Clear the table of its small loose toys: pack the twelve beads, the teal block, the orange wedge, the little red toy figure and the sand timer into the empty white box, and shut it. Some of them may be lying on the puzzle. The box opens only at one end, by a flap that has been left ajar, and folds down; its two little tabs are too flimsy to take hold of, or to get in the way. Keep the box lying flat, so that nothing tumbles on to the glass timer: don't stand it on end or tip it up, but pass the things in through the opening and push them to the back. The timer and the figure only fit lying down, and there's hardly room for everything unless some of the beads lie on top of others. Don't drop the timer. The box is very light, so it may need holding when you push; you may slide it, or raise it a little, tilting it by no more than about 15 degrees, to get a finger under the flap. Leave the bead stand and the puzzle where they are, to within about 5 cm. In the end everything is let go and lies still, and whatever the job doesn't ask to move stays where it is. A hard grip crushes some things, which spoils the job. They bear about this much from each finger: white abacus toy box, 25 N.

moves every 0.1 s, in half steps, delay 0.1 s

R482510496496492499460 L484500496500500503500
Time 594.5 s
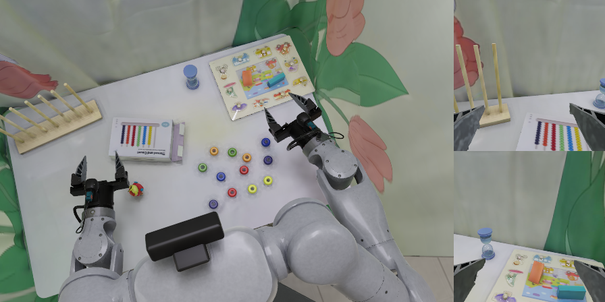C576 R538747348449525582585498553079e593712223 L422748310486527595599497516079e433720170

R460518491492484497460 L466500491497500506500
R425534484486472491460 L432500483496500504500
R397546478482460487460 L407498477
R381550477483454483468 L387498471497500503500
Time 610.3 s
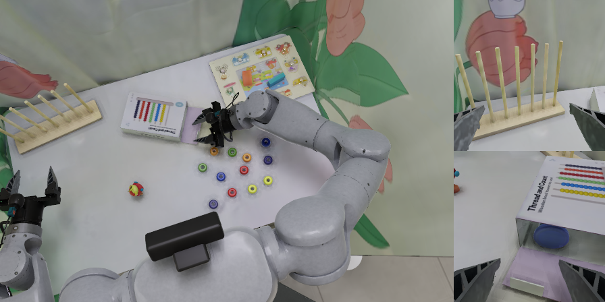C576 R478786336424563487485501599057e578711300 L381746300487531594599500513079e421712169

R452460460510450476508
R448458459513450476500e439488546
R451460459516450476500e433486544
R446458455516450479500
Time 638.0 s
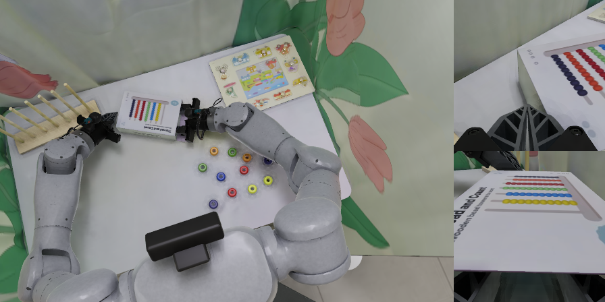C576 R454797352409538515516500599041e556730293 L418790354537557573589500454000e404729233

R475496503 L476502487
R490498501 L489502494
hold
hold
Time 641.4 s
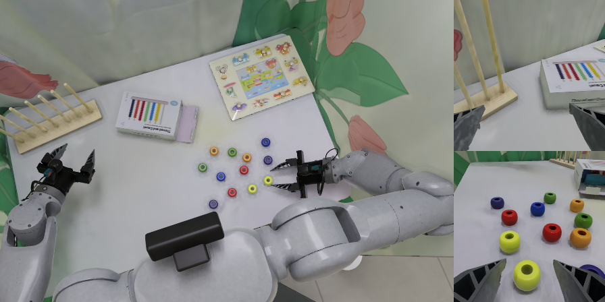C576 R537790302409540497497500600041e606695271 L402764319519547586598500479078e399713188

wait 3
R493516499
R487530496
R482534499
R483532500
R487520501499502501493
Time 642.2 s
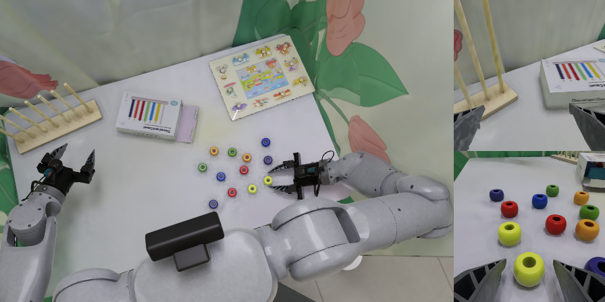C576 R535795302409541497497500600041e605700270 L402764319519547586598500479078e399713188

R493508501499502501493
R497504503500500500479
R499504501500500500482
R499482501500500500491e507490490
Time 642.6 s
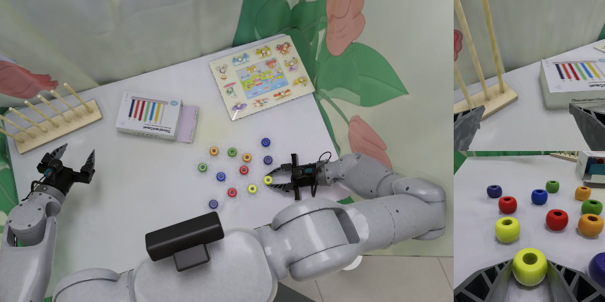C576 R534797302409540498497500600028e604702269 L402764319519547586598500479078e399713188

R500462500500500500491e516468493
R476450513501498501491
R456448527
R425464555501496501490
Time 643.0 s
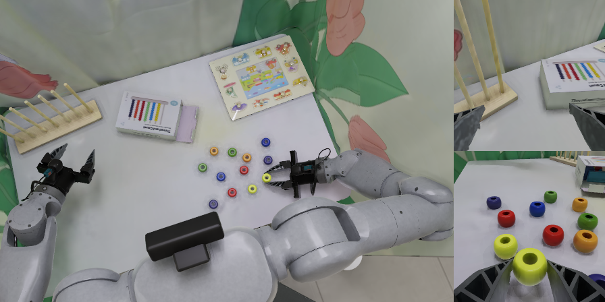C576 R531791303409541497497501600028e605699269 L402764319519547586598500479078e399713188

R406486570
R389490579504498504490
R389490579504496504490
R389490582503496506490
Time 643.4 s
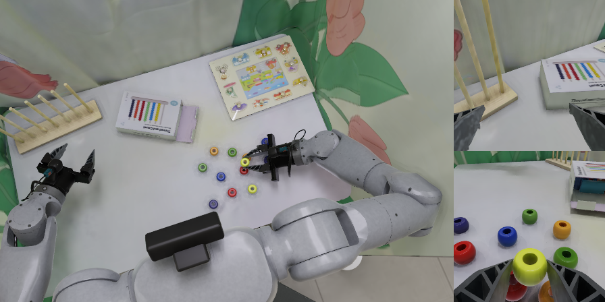C576 R511789318410542494494501600027e599709274 L402764319519547586598500479078e399713188

R388490580503498506490
R388494577503498503490
R388496577503496503490
R392500573501496504490e399554549
